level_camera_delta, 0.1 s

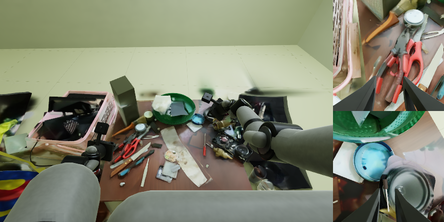R 229 646 596, -36 83 43, 51 -21 83, 19. L -244 617 384, 14 69 71, 98 0 -20, 34. Base. Camera 729, 0 72 69, 100 0 0

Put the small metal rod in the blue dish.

R497496503487503497501 L500497500500500500501 B500500500
